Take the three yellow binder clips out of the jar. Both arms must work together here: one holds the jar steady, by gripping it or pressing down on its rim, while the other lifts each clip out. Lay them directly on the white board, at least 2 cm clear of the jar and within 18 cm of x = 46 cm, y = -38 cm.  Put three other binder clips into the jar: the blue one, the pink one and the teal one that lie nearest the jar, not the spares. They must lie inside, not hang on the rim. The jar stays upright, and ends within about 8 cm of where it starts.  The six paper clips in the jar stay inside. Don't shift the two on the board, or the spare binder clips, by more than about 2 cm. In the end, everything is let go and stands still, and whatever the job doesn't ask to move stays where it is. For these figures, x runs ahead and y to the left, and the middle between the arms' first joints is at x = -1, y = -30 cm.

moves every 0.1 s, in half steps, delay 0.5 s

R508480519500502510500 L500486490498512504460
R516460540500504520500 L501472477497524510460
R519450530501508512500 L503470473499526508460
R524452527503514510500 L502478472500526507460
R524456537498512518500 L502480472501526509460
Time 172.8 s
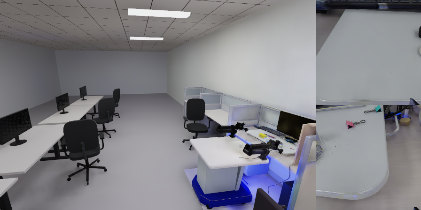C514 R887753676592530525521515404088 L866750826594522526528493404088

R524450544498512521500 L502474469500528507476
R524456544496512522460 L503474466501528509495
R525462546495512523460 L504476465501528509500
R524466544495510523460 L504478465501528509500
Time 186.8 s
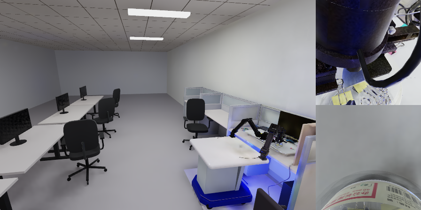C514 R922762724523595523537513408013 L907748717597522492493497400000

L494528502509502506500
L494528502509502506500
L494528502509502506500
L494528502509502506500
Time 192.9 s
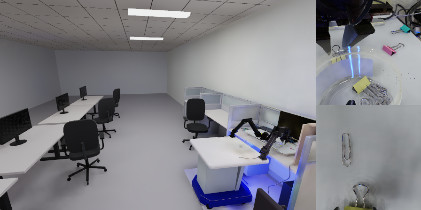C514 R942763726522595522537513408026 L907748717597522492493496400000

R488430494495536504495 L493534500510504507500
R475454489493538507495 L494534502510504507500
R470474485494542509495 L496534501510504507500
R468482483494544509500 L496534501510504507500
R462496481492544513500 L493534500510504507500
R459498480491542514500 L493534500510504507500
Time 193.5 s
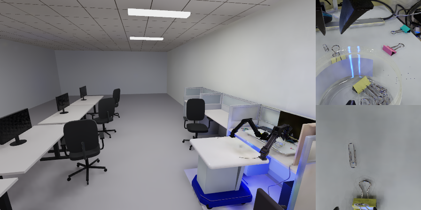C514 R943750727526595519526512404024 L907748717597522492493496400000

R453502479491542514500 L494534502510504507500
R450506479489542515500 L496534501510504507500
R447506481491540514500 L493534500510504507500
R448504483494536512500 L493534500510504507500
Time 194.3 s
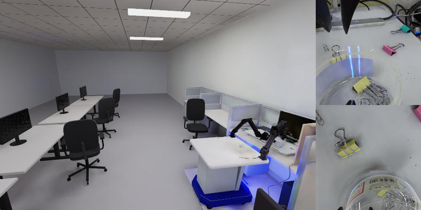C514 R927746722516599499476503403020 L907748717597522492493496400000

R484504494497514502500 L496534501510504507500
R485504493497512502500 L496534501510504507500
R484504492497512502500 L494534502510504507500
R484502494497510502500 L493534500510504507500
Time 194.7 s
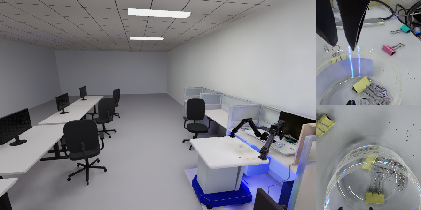C514 R920745720511599496461500408020 L907748717597522492493496400000

R485502496497510502500 L493534500510504507500
R490504497497506502500 L494534502510504507500
R495504496 L496534501510504507500
R496504495 L496534501510504507500
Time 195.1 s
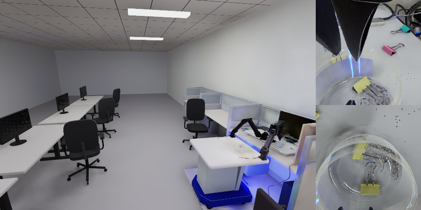C514 R916745719509599495455499411020 L907748717597522492493496400000

R498504497 L493534500510504507500
R498504497 L493534500510504507500
R498502497 L494534502510504507500
R498502497 L496534501510504507500
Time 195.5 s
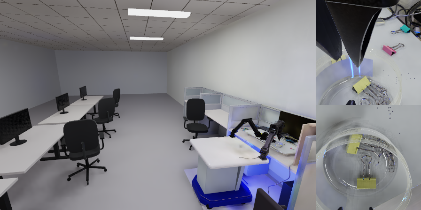C514 R915745719508599494452499412020 L907748717597522492493496400000

R498502497 L494534499510504507500
R498502497 L493534500510504507500
R498504497 L493534500510504507500
R500502497 L496534501510504507500
L496534501510504507500
L494534502510504507500
R499506498 L493534500510504507500
R499506498 L494534499510504507500
R501530494499502506500 L494534502510504507500
R501556492500502510500 L494534502510504507500
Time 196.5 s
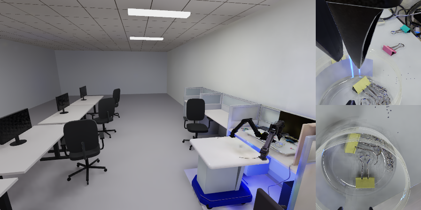C514 R915745719508599494451499413020 L907748717597522492493496400000

R504566495502500513500 L494534499510504507500
R506562495502500513500 L493534500510504507500
R503550498503498510500 L494534502510504507500
R502542499500498507500 L496534501510504507500
R502536499 L496534501510504507500
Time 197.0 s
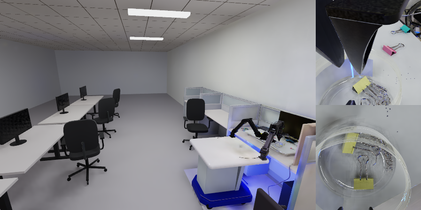C514 R914750718504600493451496413020 L907748717597522492493496400000

R500528500 L493534500510504507500
R500524500 L493534500510504507500
R501524502500500503500 L496534501510504507500
R500522500 L496534501510504507500
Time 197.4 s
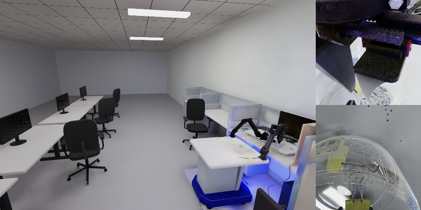C514 R915758717498600494450494413020 L907748717597522492493496400000

R500522500 L493534500510504507500
R498522501 L493534500510504507500
R498524501 L496534501510504507500
R499520498 L494534502510504507500
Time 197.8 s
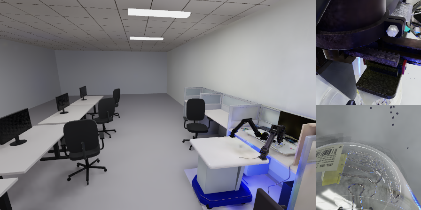C514 R915762717498600494451494413020 L907748717597522492493496400000

R499514498 L493534500510504507500
R500512500 L493534500510504507500
R500512500501498502495 L494534502510504507500
R499512498501498502495 L494534502510502507500
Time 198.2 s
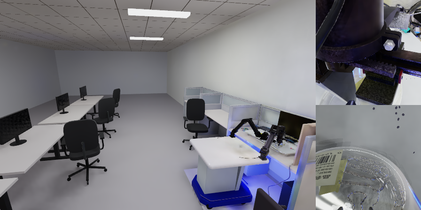C514 R915765717497600494451494413020 L907748717597522492493496400000

R497512500500500503492 L494534502510504507500
R497510500500500503493 L494534502510504507500
R497508500500500503494 L494534502510504507500
R497508500500500503495 L494534502510504507500
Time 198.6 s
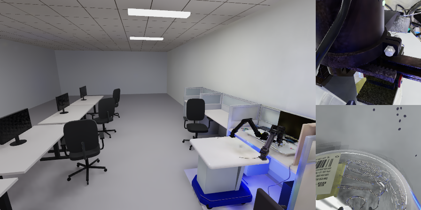C514 R915766717498600495451494413017 L907748717597522492493496400000

R497508500500500503495 L494534502510504507500
R497508500500500503506 L493534500510504507500
R497508500 L493534500510504507500
R497508500 L494534502510504507500
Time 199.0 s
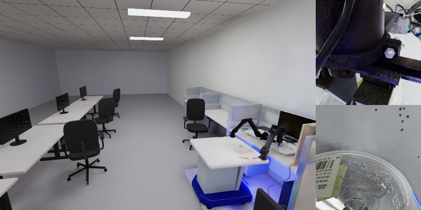C514 R915766717498600495451495413012 L907748717597522492493496400000

R497508500 L494534502510504507500
R497508500 L494534502510502507500
R497508500 L494534502510504507500
R497506500 L494534502510504507500
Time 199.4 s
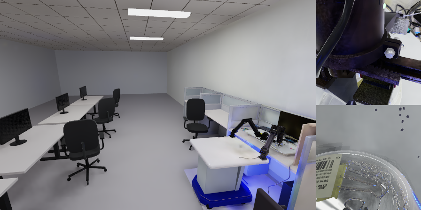C514 R915766717498600495451495413012 L907748717597522492493496400000

R497508500 L494534502510504507500
R497508500 L494534502510504507500
R499508498 L493534500510504507500
R499508498 L493534500510504507500
R497508500 L494534502510502507500
R498506501 L494534502510502507500
R500492500 L494534502510504507500
R503474500 L494534502510504507500
R513454498500496497500 L494534502510504507500
R521442495501492494500 L494534502510504507500
R518430494501486494500 L494534502510504507500
R513422493501482492500 L494534502510504507500
R508424484503482488500 L493534500510504507500
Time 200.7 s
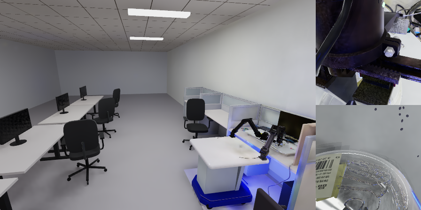C514 R915765717496600495451494413012 L907748717597522492493496400000

R511432475504482485500 L493534500510504507500
R527446459504484485500 L494534502510504507500
R541460444501488487500 L494534502510502507500
R535476453500492493500 L494534502510504507500
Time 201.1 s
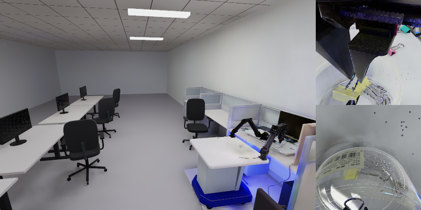C514 R920752717501600498457499410012 L907748717597522492493496400000

R533492454498492494500 L494534502510504507500
R537504449498490497500 L494534502510504507500
R539506452496490495500 L494534502510504507500
R538522453496492501500 L494534502510504507500
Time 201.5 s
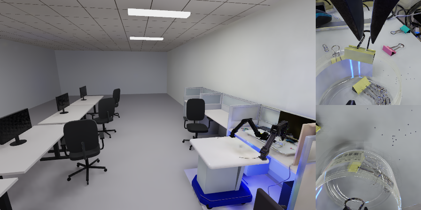C514 R924742711509600502465505406012 L907748717597522492493496400000

R535540460494492505500 L493534500510504507500
R525540470495492506500 L493534500510504507500
R516546481494494509500 L494534502510502507500
R512546489493494510500 L496534501510502507500
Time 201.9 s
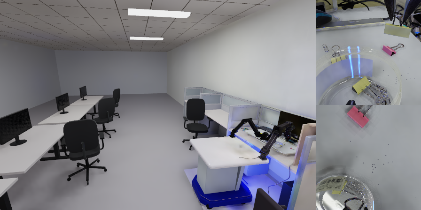C514 R931742701511599502469505405012 L907748717597521492493496400000

R507544493493496510500 L494534502510502507500
R503536493495498506500 L494534502510504507500
R502526496 L494534502510504507500
R503524498497498500500 L494534502510504507500
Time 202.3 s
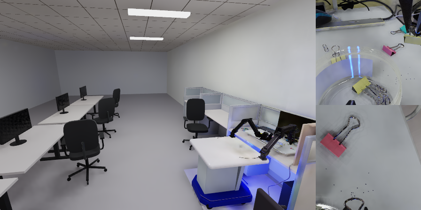C514 R936751695505600499472500404012 L907748717597521492493496400000

R506516498 L494534502510504507500
R506510498498498497500 L494534502510504507500
R506508498 L493534500510504507500
R505506496 L493534500510504507500
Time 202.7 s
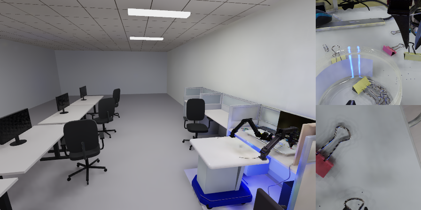C514 R936760694498600496473496404012 L907748717597521492493496400000

R503508498499498498500 L494534502510504507500
R504506499 L494534502510504507500
R504502499 L494534502510504507500
R503498498 L494534502510504507500
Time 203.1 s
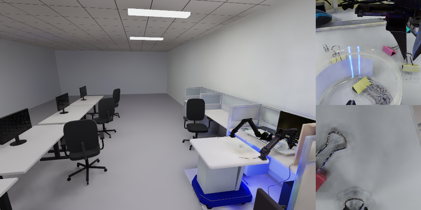C514 R936764694497600496474495404012 L907748717597521492493496400000

R503498498 L493534500510504507500
R503498498 L493534500510504507500
R503496498 L494534502510504507500
R504496499 L494534502510504507500
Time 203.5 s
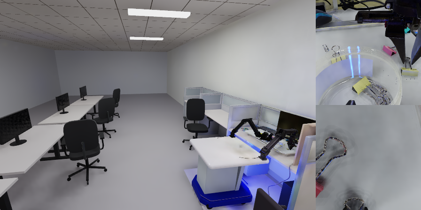C514 R936767694497600495474495403013 L907748717597521492493496400000

R504496499 L494534502510504507500
R503496498 L494534502510504507500
R502498499 L494534502510504507500
L493534500511504509500
